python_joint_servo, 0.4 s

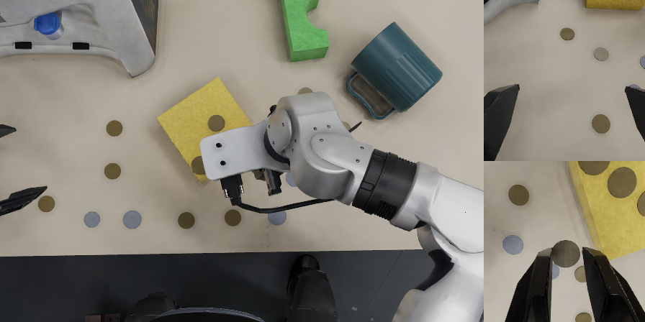R joints -90 -43 73 -7 24 51 65, 263 -27 75, -9 25 -96, 96 28 -2, 22. L joints -9 63 16 14 -23 16 -80, 255 267 78, 39 -66 -64, -82 -56 7, 85. Camera 138 -15 852, 16 1 -99, 5 -100 0
right.servo_j([-1.578, -0.748, 1.267, -0.121, 0.424, 0.891, 1.136])
right.gripper.move(0.022)
left.servo_j([-0.158, 1.107, 0.286, 0.243, -0.394, 0.277, -1.403])
left.gripper.move(0.085)

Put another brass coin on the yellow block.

right.servo_j([-1.639, -0.594, 1.299, 0.123, 0.373, 0.780, 1.195])
right.gripper.move(0.011)
